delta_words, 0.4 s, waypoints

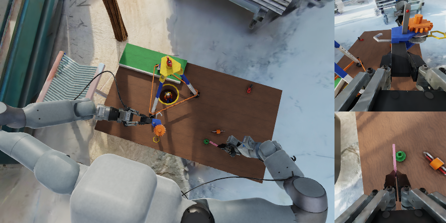R 279 1311 127, -61 78 15, 47 20 86, 3. L -87 1133 231, 94 31 -11, -16 14 -98, 24. Camera 1541, 0 97 24, 100 0 0

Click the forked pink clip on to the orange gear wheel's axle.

R left 97 up 50 near 3 tipnear 14 cw 12 tipleft 21 close 3 L right 0 tipaway 0 close 24
